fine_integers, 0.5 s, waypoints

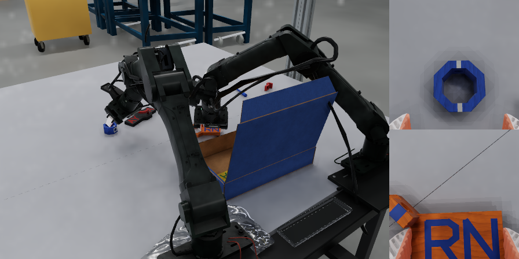R 418 -28 19, 40 -31 -86, -62 -79 -1, 62. L 588 234 58, 56 27 -79, 43 -90 0, 63. Camera -404 589 625, 71 -48 -51, -56 -83 0
41762,-2779,1944,27249,-9446,7394,6177,58796,23396,5809,-27710,-6257,-9560,6300

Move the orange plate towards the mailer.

41806,-2726,1982,27211,-9433,7440,7666,58797,23395,5814,-27709,-6260,-9587,6378
